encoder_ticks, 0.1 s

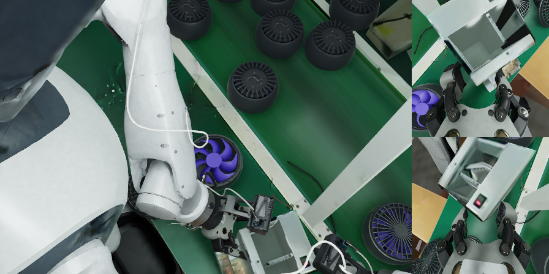R joints 15 -52 -83 -57 -76 -38 -82, 321 -331 115, -40 68 -61, 91 36 -19, 66. L joints -5 -105 36 -98 -43 45 14, 257 -213 119, 38 -55 -74, -78 -63 7, 67. Camera 92 -301 1025, 24 33 -92, 81 -58 0
2220,1456,1105,1394,1187,1619,1116,66,1996,849,2459,937,1554,2565,2207,67

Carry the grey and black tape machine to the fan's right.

2210,1455,1118,1376,1194,1621,1112,62,1996,839,2457,956,1567,2554,2220,62
